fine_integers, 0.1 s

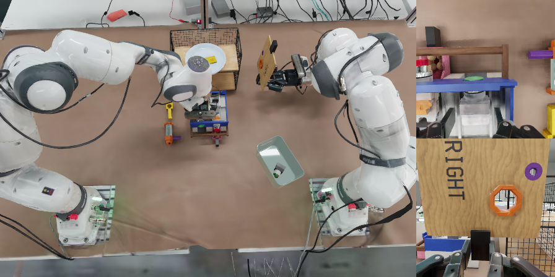R 500 -237 137, -3 100 0, 100 3 0, 26. L 362 37 82, 1 1 -100, 1 100 1, 51. Camera -185 17 1055, 40 -1 -91, -4 -100 -1
49959,-23710,13721,-11856,-12184,-11901,2645,36172,3717,8182,83,31341,114,5082

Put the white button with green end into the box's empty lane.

49963,-23713,13718,-11854,-12187,-11902,0,37621,3518,7903,-75,31368,2,5028
